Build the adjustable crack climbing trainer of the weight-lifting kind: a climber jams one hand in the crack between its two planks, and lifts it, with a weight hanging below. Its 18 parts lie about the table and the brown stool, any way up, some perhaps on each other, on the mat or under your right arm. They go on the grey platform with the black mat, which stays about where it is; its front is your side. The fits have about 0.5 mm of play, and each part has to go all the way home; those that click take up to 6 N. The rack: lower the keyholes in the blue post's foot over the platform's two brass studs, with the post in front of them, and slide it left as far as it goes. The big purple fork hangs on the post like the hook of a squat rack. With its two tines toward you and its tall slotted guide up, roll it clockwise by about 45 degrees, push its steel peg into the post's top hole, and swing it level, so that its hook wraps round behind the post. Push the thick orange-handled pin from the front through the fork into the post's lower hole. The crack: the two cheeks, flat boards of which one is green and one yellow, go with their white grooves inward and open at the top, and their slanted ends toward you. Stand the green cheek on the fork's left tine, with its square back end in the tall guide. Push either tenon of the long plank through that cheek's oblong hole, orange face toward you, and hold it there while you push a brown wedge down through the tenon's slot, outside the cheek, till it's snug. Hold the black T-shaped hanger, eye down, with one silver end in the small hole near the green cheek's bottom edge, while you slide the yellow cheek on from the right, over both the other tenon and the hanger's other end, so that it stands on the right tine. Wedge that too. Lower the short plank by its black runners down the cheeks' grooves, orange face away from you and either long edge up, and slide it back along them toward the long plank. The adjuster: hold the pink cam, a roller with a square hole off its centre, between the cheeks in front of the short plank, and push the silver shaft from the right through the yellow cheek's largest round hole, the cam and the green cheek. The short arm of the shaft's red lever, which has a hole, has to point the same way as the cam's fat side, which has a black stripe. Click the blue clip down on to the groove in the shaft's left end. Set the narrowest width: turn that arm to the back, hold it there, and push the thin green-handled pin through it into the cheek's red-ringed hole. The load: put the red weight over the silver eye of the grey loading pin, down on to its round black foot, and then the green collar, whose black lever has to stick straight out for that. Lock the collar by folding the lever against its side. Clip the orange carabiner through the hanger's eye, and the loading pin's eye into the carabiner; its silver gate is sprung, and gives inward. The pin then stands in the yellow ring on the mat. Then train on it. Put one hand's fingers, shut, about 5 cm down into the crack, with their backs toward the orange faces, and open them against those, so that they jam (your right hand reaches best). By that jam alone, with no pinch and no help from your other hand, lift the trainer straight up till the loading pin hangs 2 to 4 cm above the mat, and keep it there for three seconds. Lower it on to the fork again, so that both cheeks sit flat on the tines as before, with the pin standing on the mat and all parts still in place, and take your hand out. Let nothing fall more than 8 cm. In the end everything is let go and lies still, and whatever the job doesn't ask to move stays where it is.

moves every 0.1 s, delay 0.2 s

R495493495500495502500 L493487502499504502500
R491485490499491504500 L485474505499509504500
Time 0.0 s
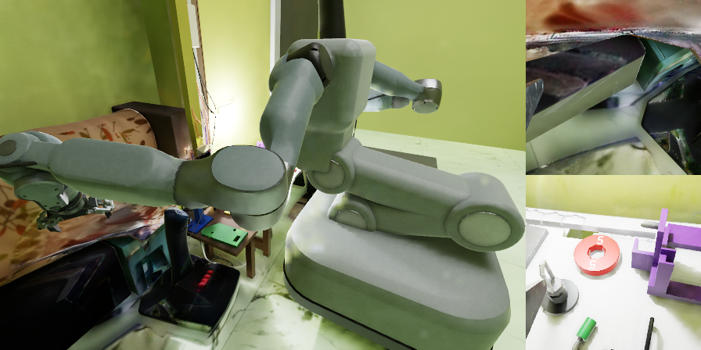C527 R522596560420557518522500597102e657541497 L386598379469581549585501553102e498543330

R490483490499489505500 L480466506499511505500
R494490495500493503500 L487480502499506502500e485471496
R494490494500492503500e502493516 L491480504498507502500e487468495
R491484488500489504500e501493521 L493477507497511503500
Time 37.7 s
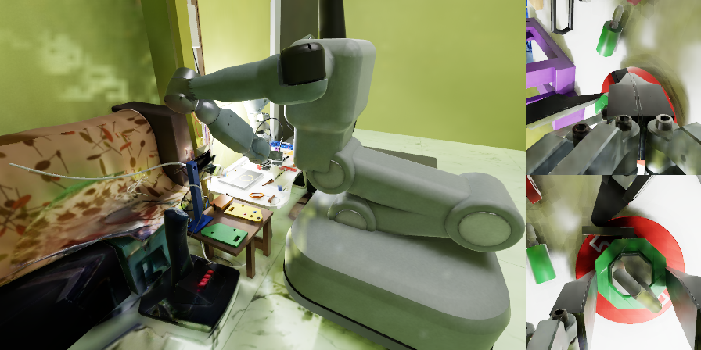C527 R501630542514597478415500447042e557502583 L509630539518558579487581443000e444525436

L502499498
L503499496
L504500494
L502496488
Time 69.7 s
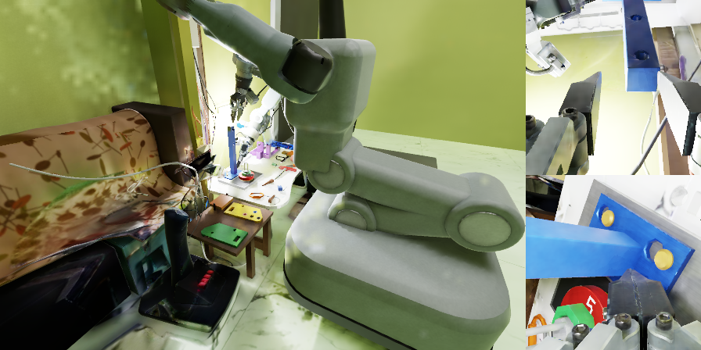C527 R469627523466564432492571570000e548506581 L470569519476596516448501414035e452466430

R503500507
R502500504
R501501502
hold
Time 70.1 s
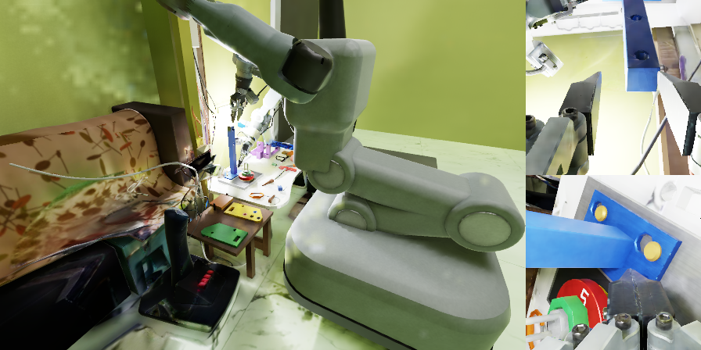C527 R470627525466564432492571570000e549506581 L470569519476596516448501414035e452466429

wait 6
R507497511503495503538 L503502486500497495500
R515495521506491505538 L507503471501493491500
R514494526507492506531 L506502469502492490500
R515493525508490507511 L510502470503492489500
R518492527508489507500 L511501470504490488500e493504457
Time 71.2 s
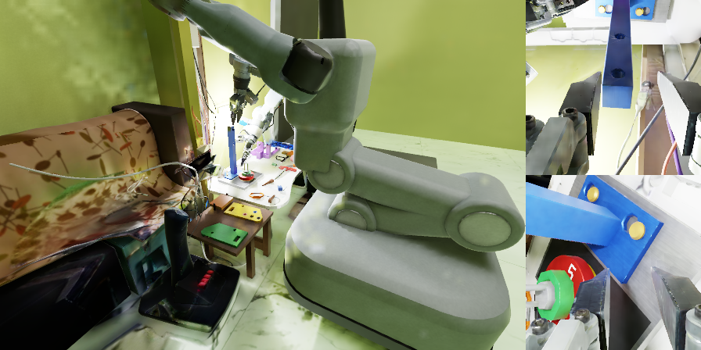C527 R474627530469567433483566573032e551503582 L471569511482597515454505411035e450467422

R514492522506492505500 L509501476503492491500e497502466
R514491523506493505500 L506498479502493492500
R516488526507491506500 L508497480503491490500
R517487526507491506500 L507497482504491491500
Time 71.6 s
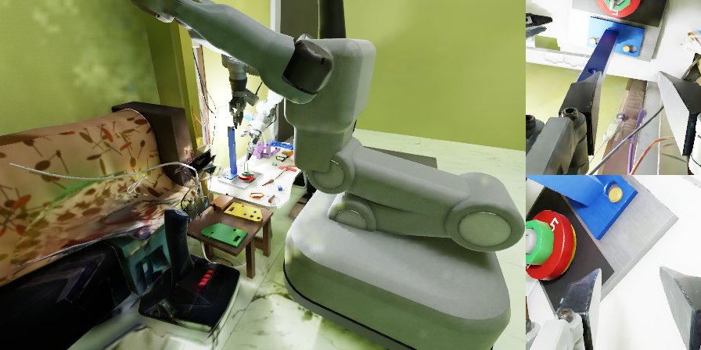C527 R481624540472571435467556576038e557499583 L475570500495598517466514407035e447470407

R516486525507491506500e524490502 L508497485504492492500
R517484525507491506500e526491502 L507496486504492491500
R515482526506492506500 L506495487504491491500
R509487516504495504500 L504497492503494494500
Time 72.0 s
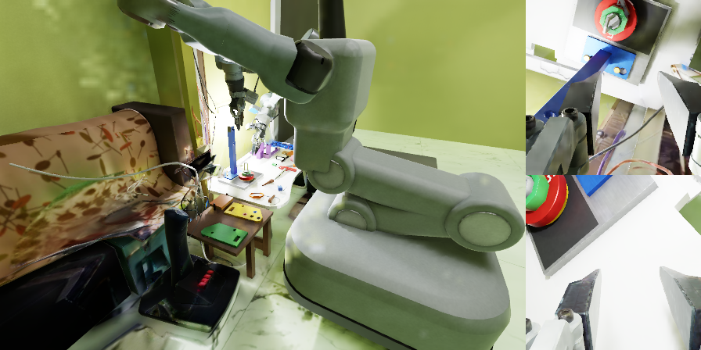C527 R489620551475576440452544575038e564494583 L478568493505597522480522405035e446473394

R510489517504495504500 L504496494503495495500
R515486522506492505500 L505494493504493493500
R517483528507491506500 L504493491505491492500
R510488518504495504500 L503496494503494494500
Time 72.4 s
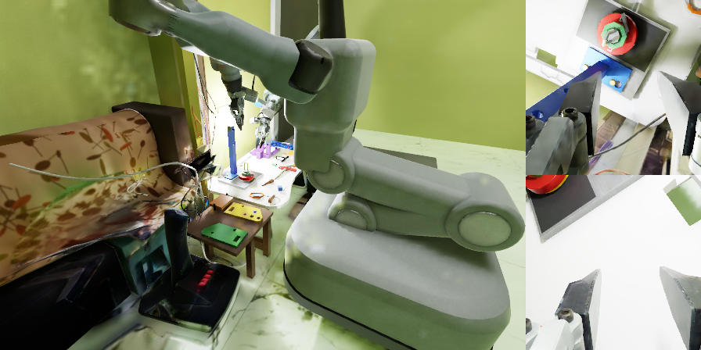C527 R495615560476578443441535573038e572491583 L480566489512596527492528404035e446477384

R510490518504495504500 L503495495503493494500
R516489524506491506500 L503492495505491492500
R516487527507491506500 L502491494505491492500
R517492527508490507500e526502498 L502489494506489491500
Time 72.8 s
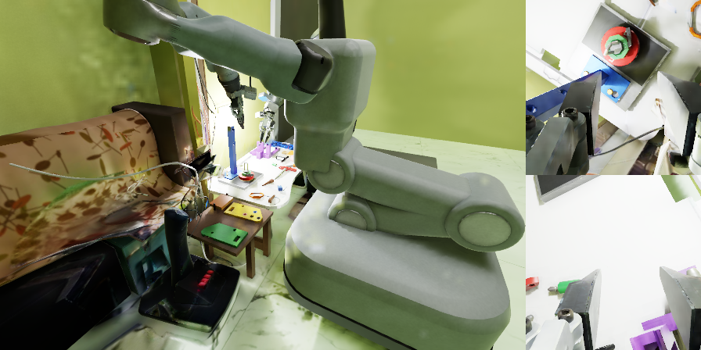C527 R501610568477581446431526568038e579488583 L482564487518592533505533406035e448481374

R518497528510488509500e527505498 L501486494507487489500
R510499518506493506500 L500491496504491493500
R505511511506492506500 L498490497504491494500
R508525511508488507500 L498485497506489491500
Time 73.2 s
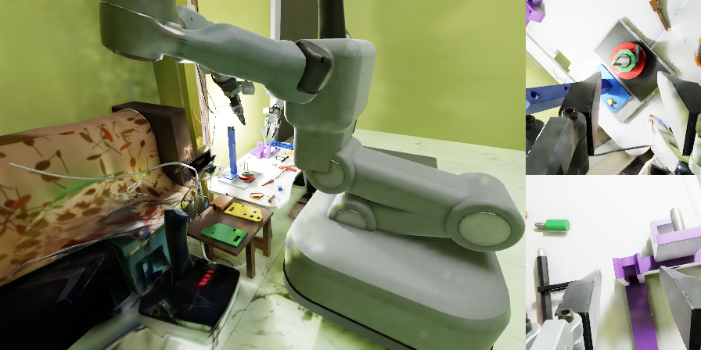C527 R509608579477585452420511559038e588489582 L482559484524587544524538411035e453488361

R508521506505492505500 L496489497505491493500
R504508502 L496489498505490493540
L495484497507487490540
L491480496508485489540
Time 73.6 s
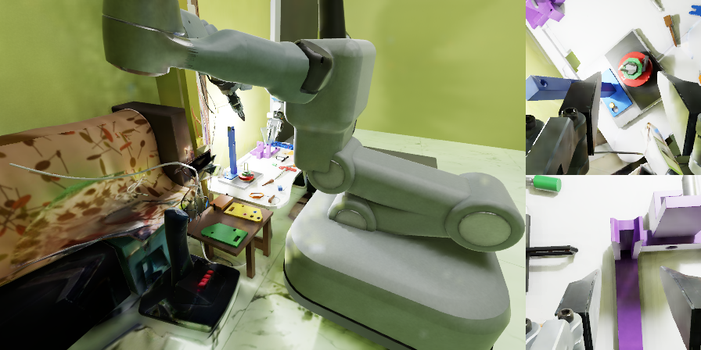C527 R511615582476587456413500549038e589490583 L482555483527581553539541417040e458493352

L490481496508485489538
L489481496507485490526
L487481495507484489514
L485480495507484489500
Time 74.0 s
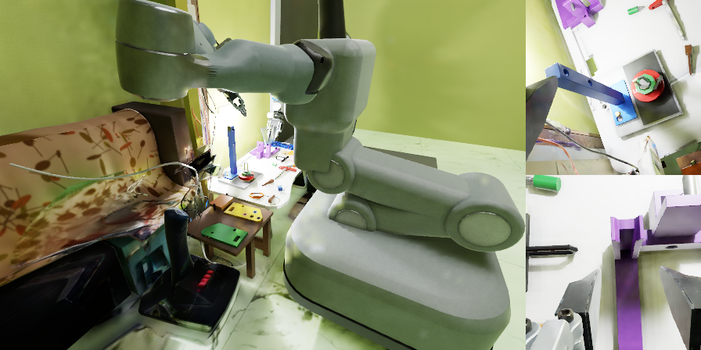C527 R511615583476587456413500549038e589490583 L479547481527570566561541432093e467500342

L483481494507485490500
L484482494507486491500
L485485495505488492500
L488489495504490494500
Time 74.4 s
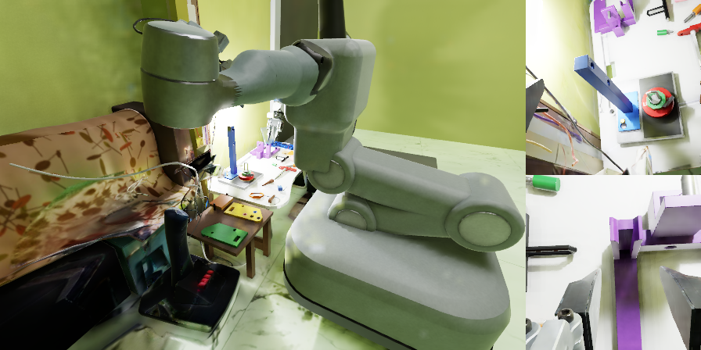C527 R511615583475587457413500549038e589490583 L474539479522559578580535451101e477506333

L492494497503494497500
L494495497502496497500
L493495497502495496500
L491495497502494497500
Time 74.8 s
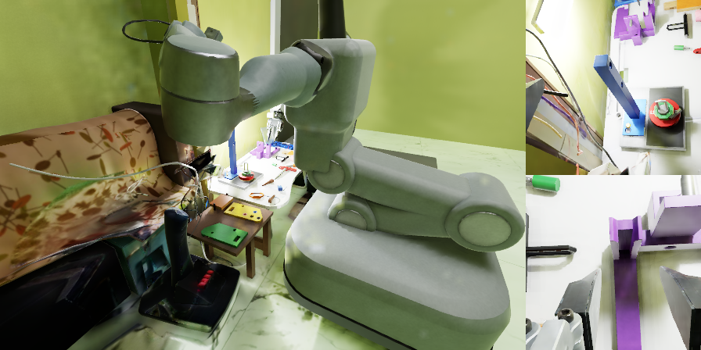C527 R511615583475587457413500549038e589490583 L470535478517553583587531462101e483510330

L492495497502495497500
L494496498501496497500
L493496497501496498500
L493495497502496498500
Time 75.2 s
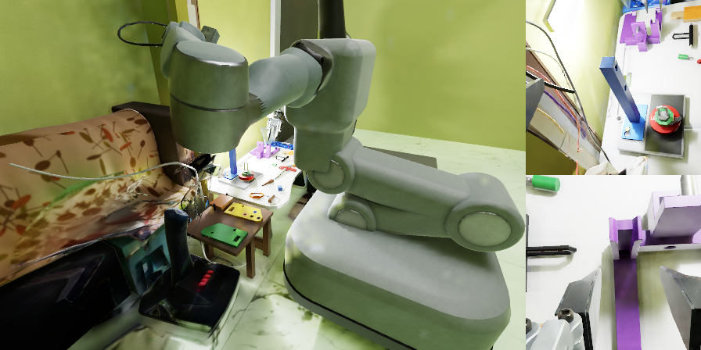C527 R511615583475587457413500549038e589490583 L468533477515550585591527468101e486512328

L494496498502496498500
L496499499
L498500499
hold
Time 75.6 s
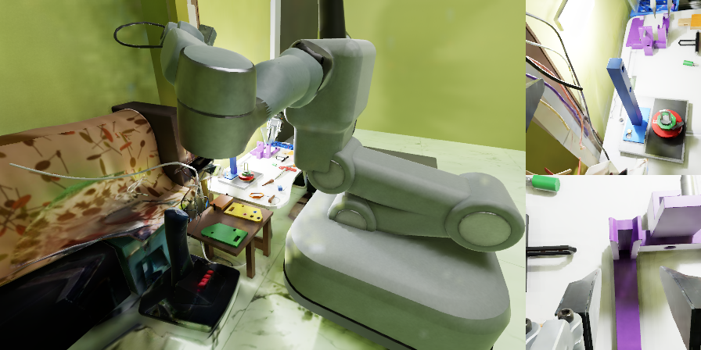C527 R511615583475587457413500549038e589490583 L466532476512548587593525473101e488513327

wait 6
L491495495502494495500
L483489491504488490500
L480488488506485488500
L480489487506485489500
L482492487505486488500
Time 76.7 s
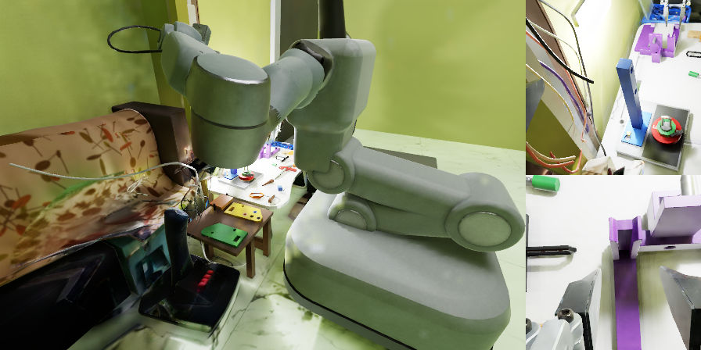C527 R511615583475587457413500549038e589490583 L462529473506544590598516485101e493516325

L482493487505487488500
L482495486505487487500
L483497486504486486500
L484500487504487486500e521499495
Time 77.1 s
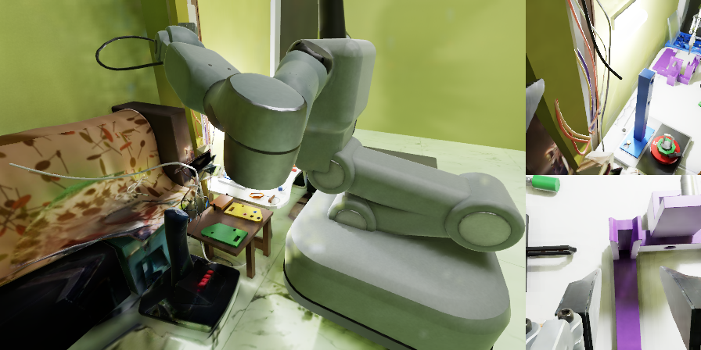C527 R511615583475587457413500549038e589490583 L454526468495536593600498506101e503521323

L487502488504488487500e520494495
L487507488503487486500
L489508489503488485500
L493509491502489484500
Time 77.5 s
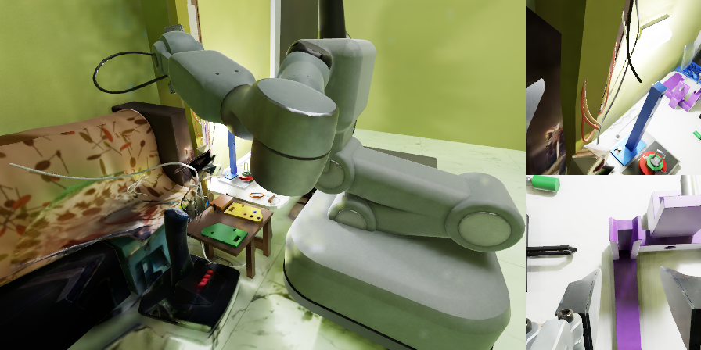C527 R511615583475587457413500549038e589490583 L447526462483533593594477525101e511522321

L494512492502489484500e513487497
L498514495502490484500e512481496
L499517496502491483500
L502518501502492483500
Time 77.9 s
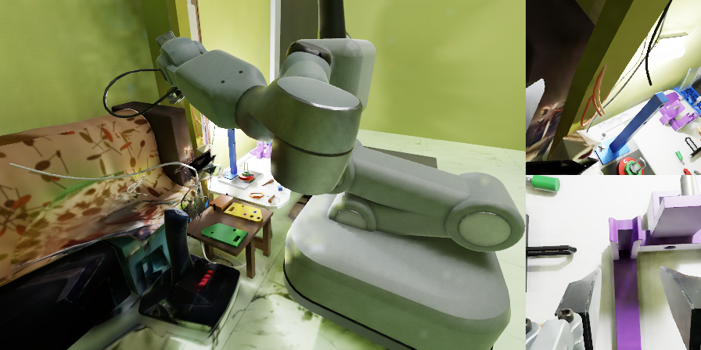C527 R511615583475587457413500549038e589490583 L443529459476534591581455538101e516521320

L504519504502492483500
L510522511501493482500e492484499
L513524515501494481500e485482500
L517525520500496481500
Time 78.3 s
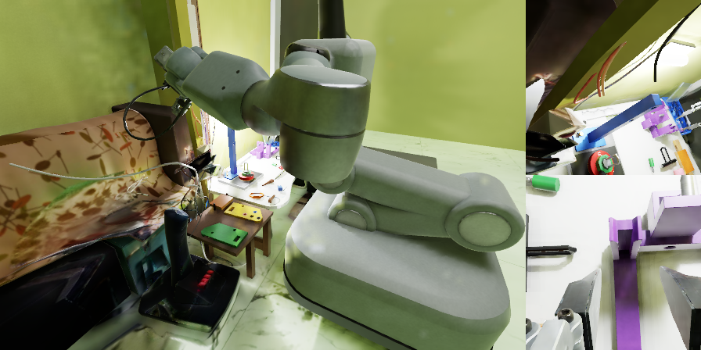C527 R511615583475587457413500549038e589490583 L444536459473537589561436546101e517517320

L518524523501497482500
L514516517501499489500
L514515517500500490500
L516515523500499487500
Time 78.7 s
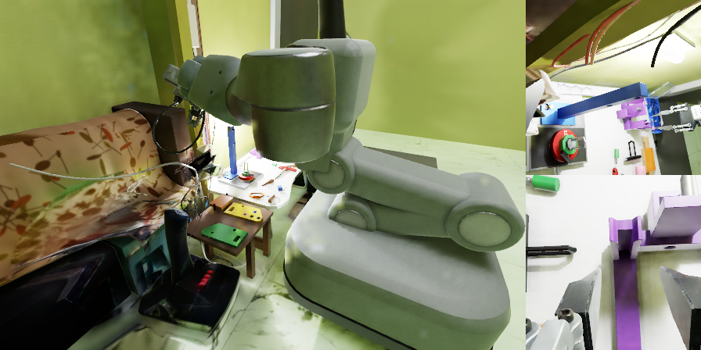C527 R511615583475587457413500549038e589490583 L449545466477542588541422548101e509512320

L519516525500500487500
L517513521500500490500
L514510517500500492500
L512508514500501493500
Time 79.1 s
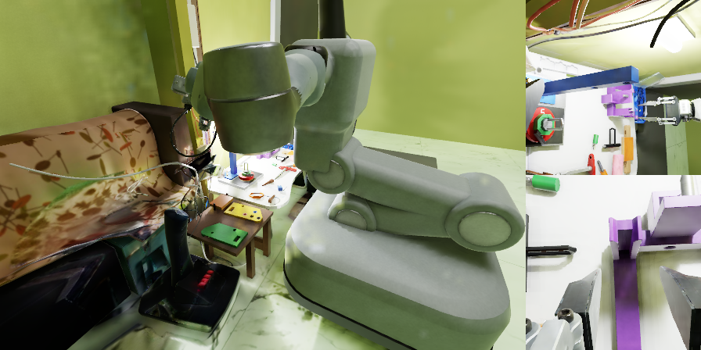C527 R511615583475587457413500549038e589490583 L455550475483545588527416548101e498510323

L509507511500501494500
L506506508500500496500
L505505506500500497500
L505504506500500497500
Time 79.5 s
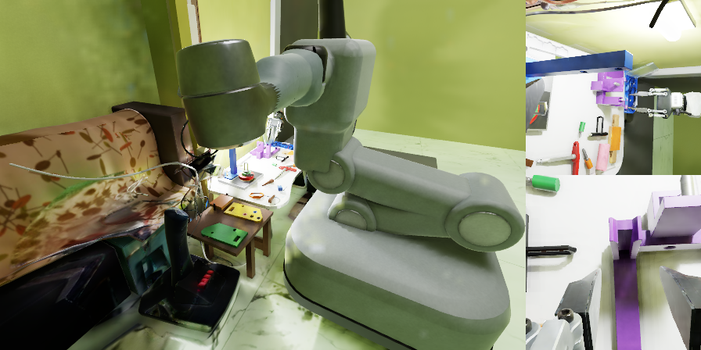C527 R511615583475587457413500549038e589490583 L459553480487546588520414548101e490510326

L505504506500500497500
L505504506500500497500
L505504506500500497500
L503503504
